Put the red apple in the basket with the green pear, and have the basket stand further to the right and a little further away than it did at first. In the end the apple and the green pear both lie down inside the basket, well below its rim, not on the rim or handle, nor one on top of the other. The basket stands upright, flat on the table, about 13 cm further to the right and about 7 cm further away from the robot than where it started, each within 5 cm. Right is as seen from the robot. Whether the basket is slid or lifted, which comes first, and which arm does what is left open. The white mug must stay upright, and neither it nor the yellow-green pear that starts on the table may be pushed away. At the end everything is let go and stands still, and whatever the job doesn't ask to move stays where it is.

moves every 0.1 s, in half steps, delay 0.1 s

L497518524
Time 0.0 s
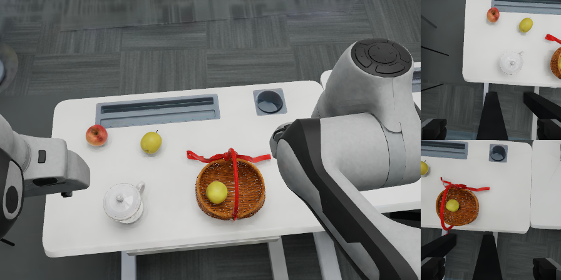C563 R554659326501600502599499515079e568575210 L428661307500600498599500514079e445574195

L494538546500498500500
L497538544
L497534544500496500500
L498528546
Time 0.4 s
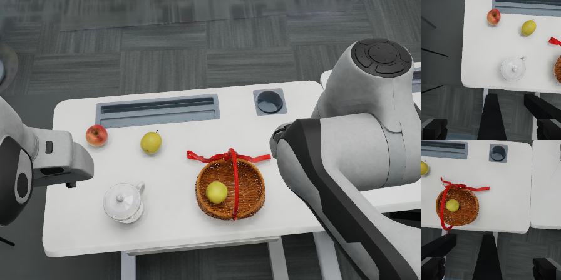C563 R554659326501600502599499515079e568575210 L427667314500600498599500514078e443571205

L495546558500496500500
L497534540
L497526538
L497528544502496500500
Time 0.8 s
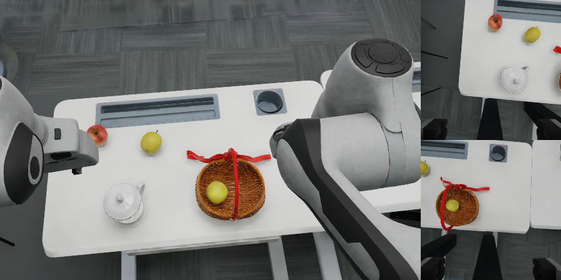C563 R554659326501600502599499515079e568575210 L426674323500600498599500517078e441568220

L495550560
L499536540
L498526536500498500500
L497528542500496500500
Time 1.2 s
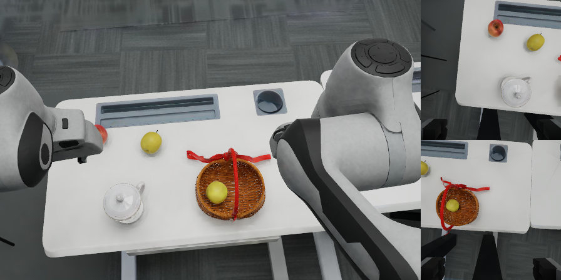C563 R554659326501600502599499515078e568575210 L425681332500600499598500519078e439568234

L495550560
L497536542
L497524538502496500500
L495528542
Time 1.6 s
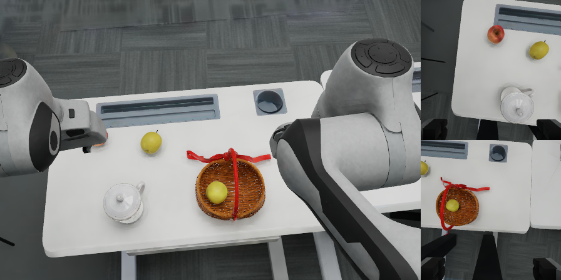C563 R554659326501600502599499515078e568575210 L425689341500600499598500521078e438570247

L495550558500496500500
L497538540
L497526538
L495528542500498500500
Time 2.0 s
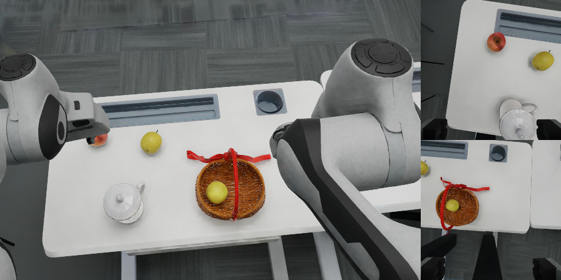C563 R554659326501600502599499515078e568575210 L424696350500600499597500523078e436574258

L493548560500496500500
L495536542
L498526536500498500500
L497530542500496500500
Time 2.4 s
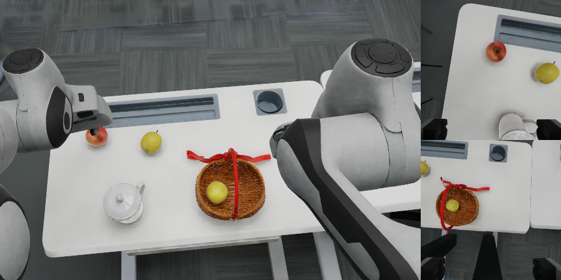C563 R554659326501600502599499515078e568575210 L423703358500600499597500525078e435580268

L495550560
L497538540
L498528536500498500500
L497530540
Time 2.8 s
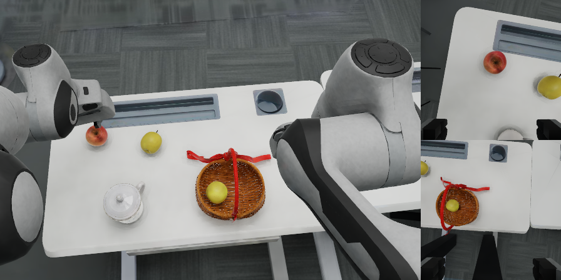C563 R554659326501600502599499515078e568575210 L422710367500600499597500526078e434586278

L495552558500496500500
L497538538
L496532532
L496536532500496500500
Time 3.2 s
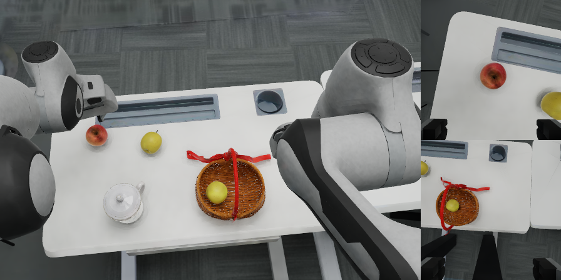C563 R554659326501600502599499515078e568575210 L421718376500600500596500528078e433594286

L495554540
L498544534
L500528520
L499524510
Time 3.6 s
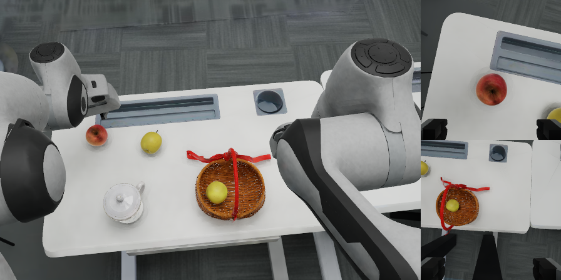C563 R554659326501600502599499515078e568575210 L420726382500600500596500529078e432601292

L499532506
L501528508
L501518508
L501514506
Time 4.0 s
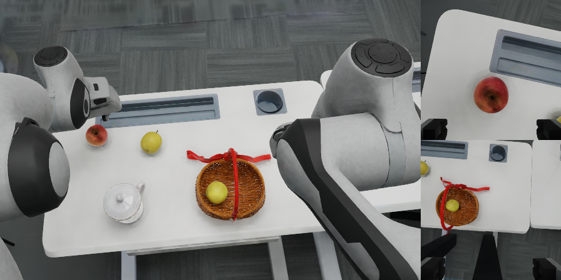C563 R554659326501600502599499515078e568575210 L420731383500600499596500529078e432605294

L499516506
L499518506
L499518506
L500512504
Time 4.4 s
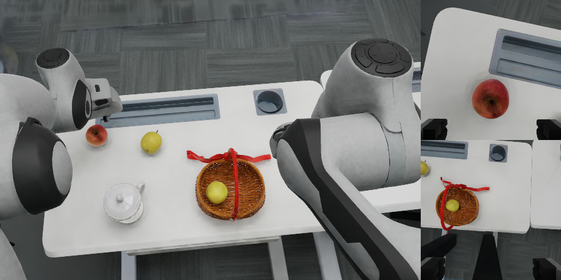C563 R554659326501600502599499515078e568575210 L420734384500600499596500529078e432607296

L500506502
hold
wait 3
L500528502502498500500
L498550504
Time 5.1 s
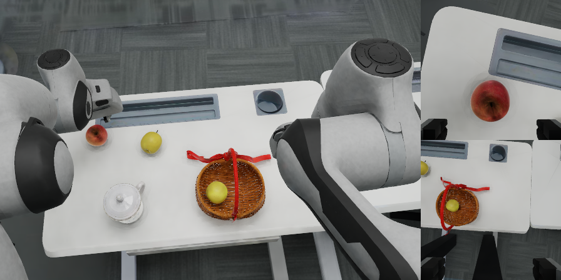C563 R554659326501600502599499515078e568575210 L420735384500600499595500530078e432608296

L498542502
L498532504
L500522502
L500536500
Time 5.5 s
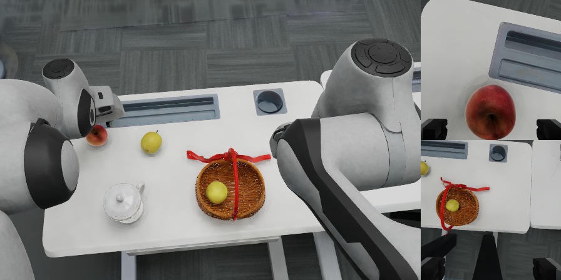C563 R554659326501600502599499515078e568575210 L420743385500600501595500531078e431613299

L500526500
L500516502
L500512502
L500518500
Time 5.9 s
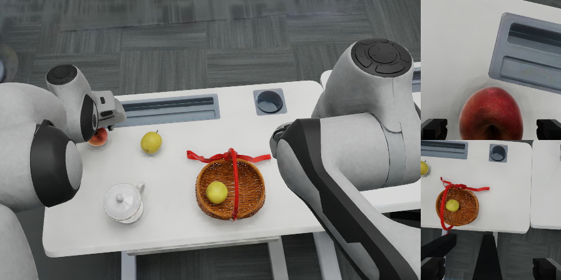C563 R554659326501600502599499515078e568575210 L420749384500600500595500531078e431617301

L500518502
L500514500
L500512502
L500514500
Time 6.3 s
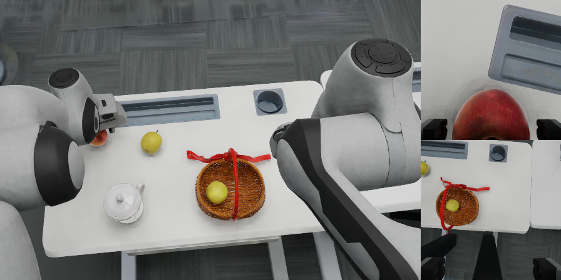C563 R554659326501600502599499515078e568575210 L420752384500600500595500530078e431620302

L500508502500498500495
L500504500500498500495
L500498502500500500490
L500500500500500500490
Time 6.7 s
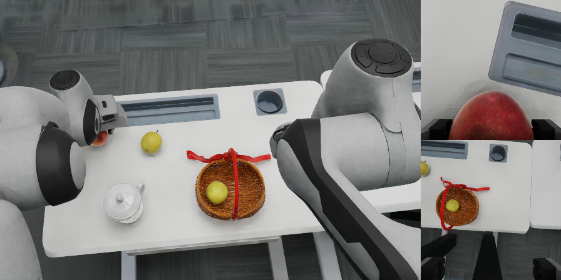C563 R554659326501600502599499515078e568575210 L420754384500600500595500531069e431621302

L500500500500500500495
L500500500500500500490
L500500500500500500490
L500500500500500500490
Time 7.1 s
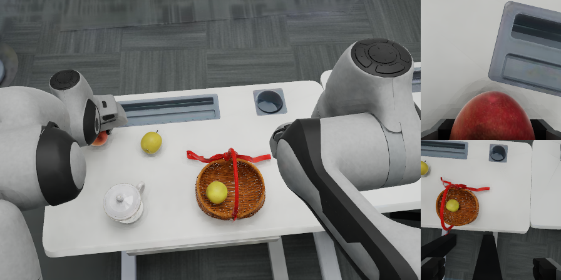C563 R554659326501600502599499515078e568575210 L420754385500600500595500531057e431621302

L500500500500500500495
L500500500500500500495
L500500500500500500495
L500500500500500500505
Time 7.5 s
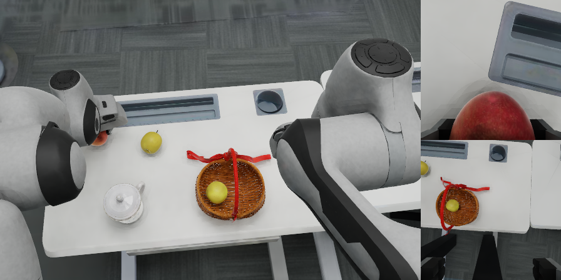C563 R554659326501600502599499515078e568575210 L420754385500600500595500531057e431620302

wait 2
R529500497 L500470500
R555500497 L500440498
R551500496 L500442496
R547500496 L501460494498498500500
R555500495 L500480496500496500500
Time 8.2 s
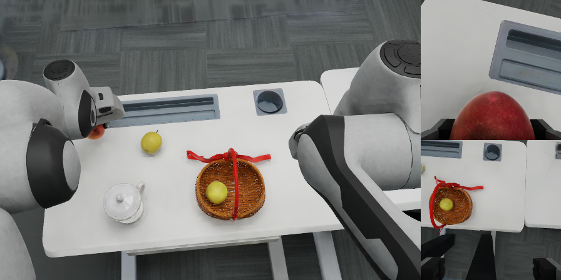C563 R563659326501600502599499515078e568575209 L420744385500600500595500531057e431614299

R569500494 L502474498500496500500
R567498494 L515466494502490502500
R563500496 L528472487502484502500
R565500496 L534478486502486504500
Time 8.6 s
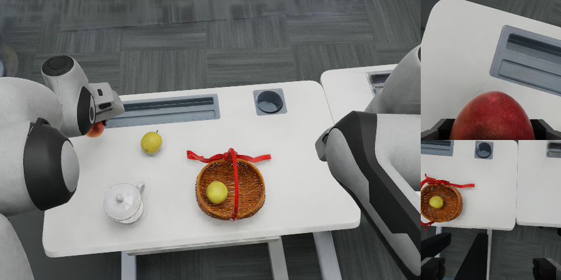C563 R575660325501600502599499515078e567576208 L421739384499600501593500537057e433610298

R555498497 L540470483502488502500
R544500499 L547462480502486502500
R546500500 L557458475502486502500
R532500500 L536474484500492502500
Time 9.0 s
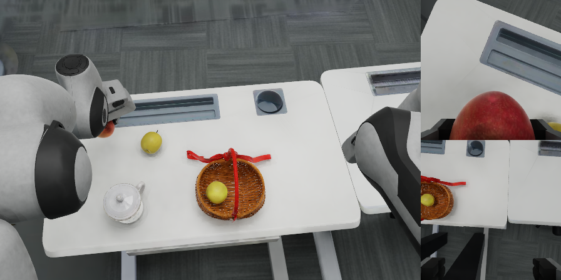C563 R586659324501600502599499515078e567576208 L431733381498600502588501547057e439604294

R512500501 L534478486502492502500
L538472483502488502500
L559458475502488502500
L543470481502492502500
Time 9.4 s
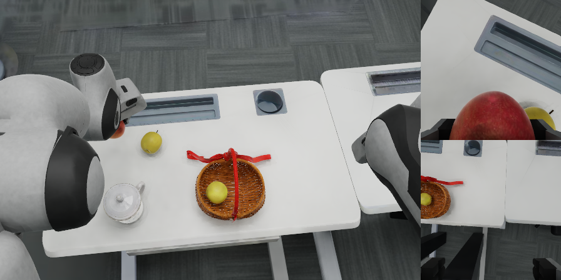C563 R589659324501600502599499515078e567575209 L438729378496600502585502552057e444600291

L530476482500490502500
L537474480502484502500
L563458477502484502500
L545468481502490502500
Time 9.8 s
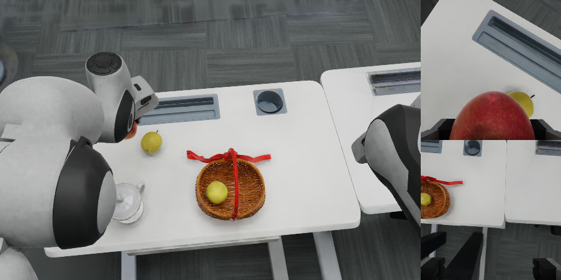C563 R589659324501600502599499515078e567575209 L450722374495600503579502561057e450594286

L530476484502490504500
L534474482502484504500
L561460475502484504500
L545470481500490502500
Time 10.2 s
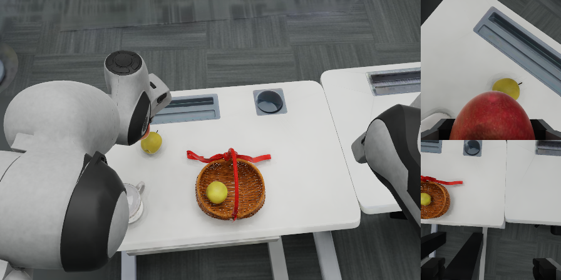C563 R589659324501600502599499515078e567575209 L457717371493600503573503568057e454590281

L530474484502488502500
L534472482502484502500
L561458475502484504500
L543470481500490504500
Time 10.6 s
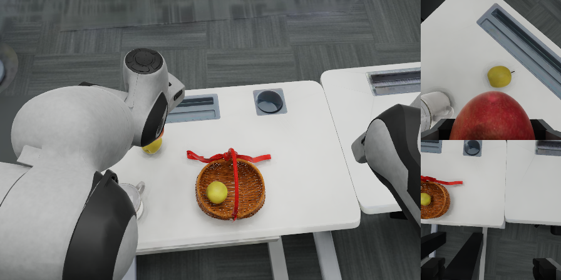C563 R589659324501600502599499515078e567575209 L469710366491600503565503576057e458586275

L530476486502490504500
L536474484502486502500
L561460475502484502500
L541470481502490502500
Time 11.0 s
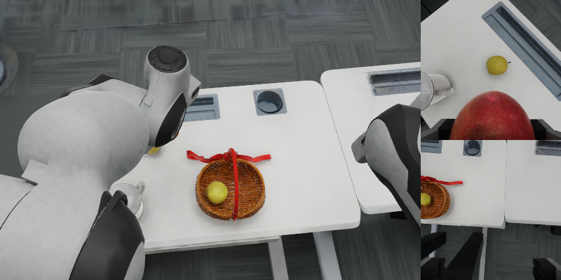C563 R589659324501600502599499515078e567575209 L479704363489599503557504582057e460583270

L530474486502490504500
L536472482502484504500
L563460475502482504500
L540470485502490502500
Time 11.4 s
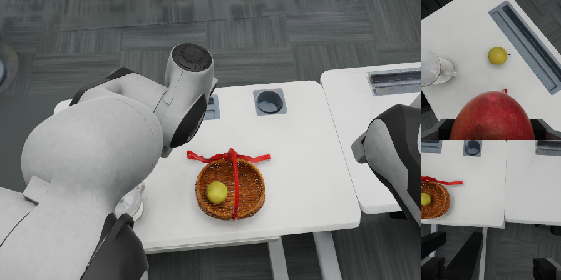C563 R589659324501600502599499515078e567575209 L488698359487599503548504587057e462581266

L530478488502490502500
L538476483502486502500
L566464474502486504500
L544474483500490502500
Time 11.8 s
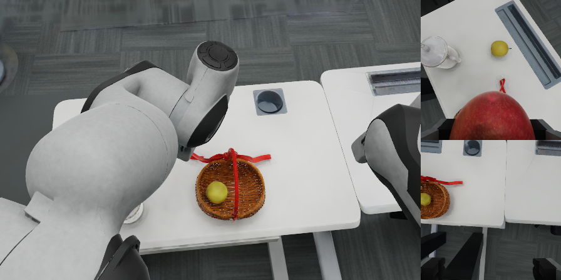C563 R589659324501600502599499515078e567575209 L498693355485599503540503592057e464580262

L534484488500488502500
L542486483502484502500
L572480472502484504500
L549486482502490504500
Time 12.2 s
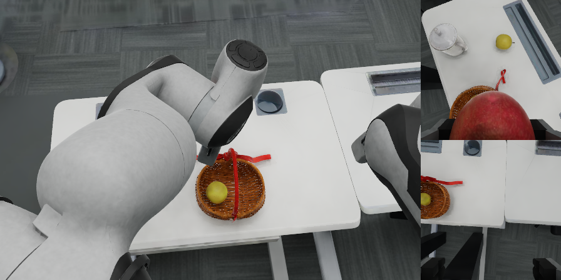C563 R589659324501600502599499515078e567575209 L508689351484599502530503595057e466579260

L536498488502488502500
L544504485502482502500
L574502475502480502500
L553500482500488504500
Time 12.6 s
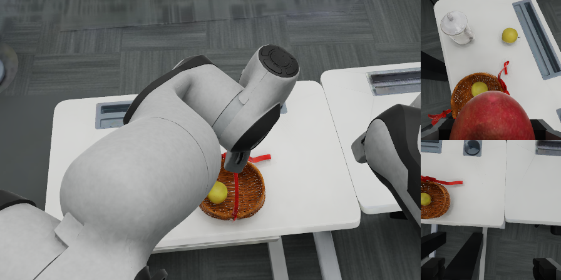C563 R589659324501600502599499515078e567575209 L516688348482598502521502598057e469580259

L538512488502488502500
L540522485502482502500
L565530476502480502500
L546520483500488502500
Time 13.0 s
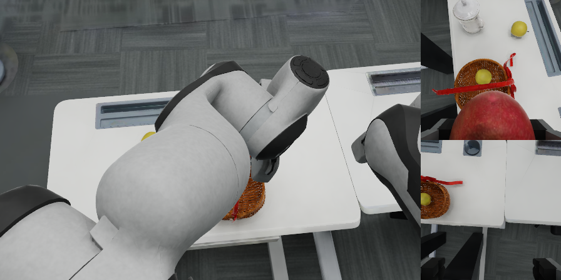C563 R589659324501600502599499515078e567575209 L529692343479598501507501600057e475583260

L523530493500492502500
L515546492500490500500
L528560487502492500500
L526544489
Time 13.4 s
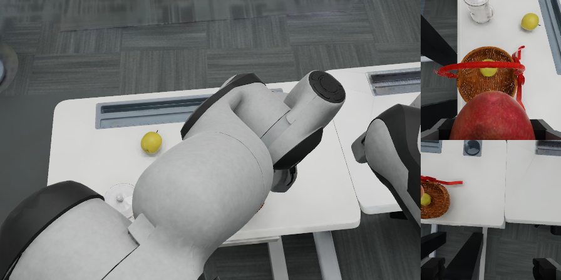C563 R589659324501600502599499515078e567575209 L535700341478598499500501600057e480587262

L506526499
L496522502
L496530500
L498528498
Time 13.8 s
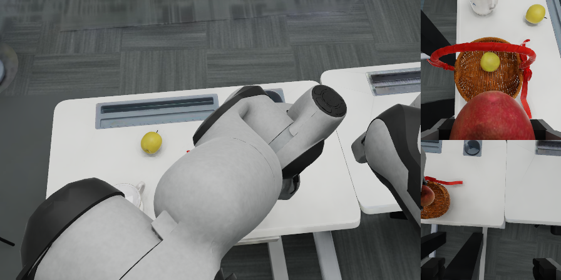C563 R589659324501600502599499515078e567575209 L537707340478597500499500600057e483591264

L498516500
L498512500
L500514500
L500516498
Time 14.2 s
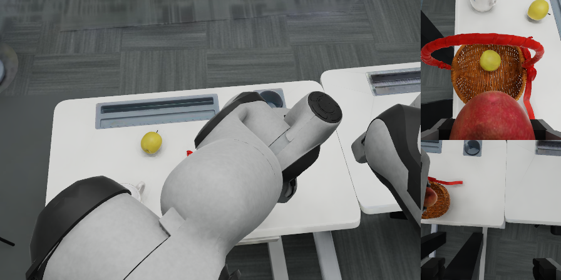C563 R589659324501600502599499515078e567575209 L536711339478597500499500600057e485592265

L500514500
L500510500
L500504500
hold
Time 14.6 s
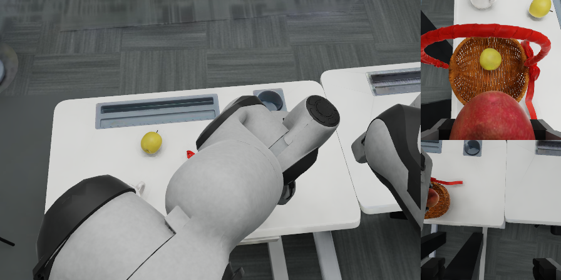C563 R589659324501600502599499515078e567575209 L536713339478597500499500600057e486594265

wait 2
L488522499
L476544495
L468566496
L472566497
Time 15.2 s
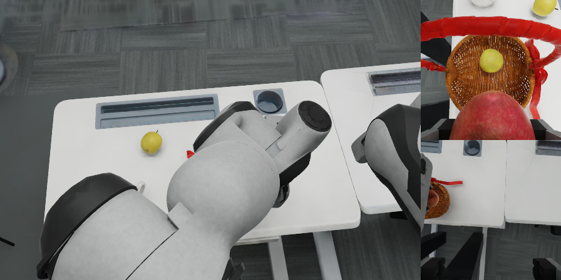C563 R589659324501600502599499515078e567575209 L533719339478597500499500600057e486595267

L484540498
L486540498
L484548498
L486544498
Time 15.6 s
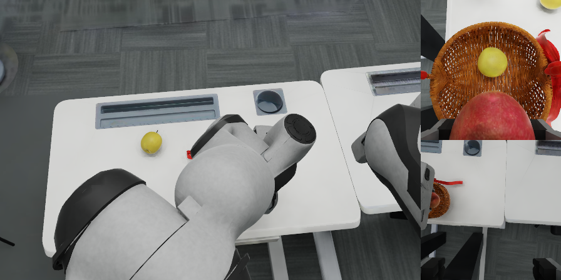C563 R589659324501600502599499515078e567575209 L529730338478597500499500600057e488599269

L492538501
L496526502
L494536501
L494532501
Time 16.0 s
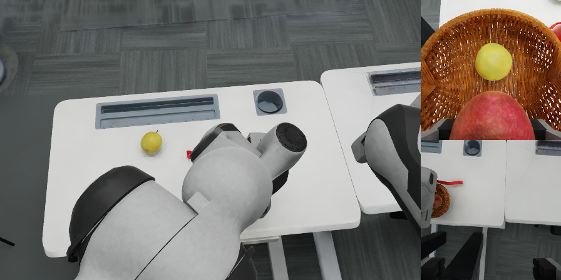C563 R589659324501600502599499515078e567575209 L526738338478597500499500600057e490603272

L498520502
L498512502
L498516502
L498518502
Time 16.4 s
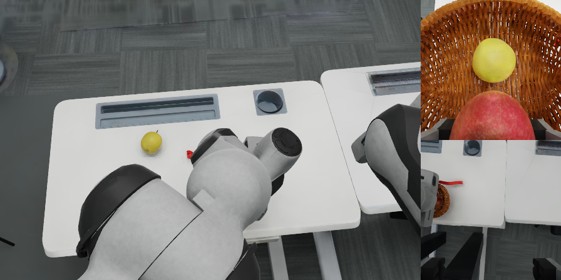C563 R589659324501600502599499515078e567575209 L525742338478598500499500600057e491606274

L498516502
L498514502
L498514502
L500510500
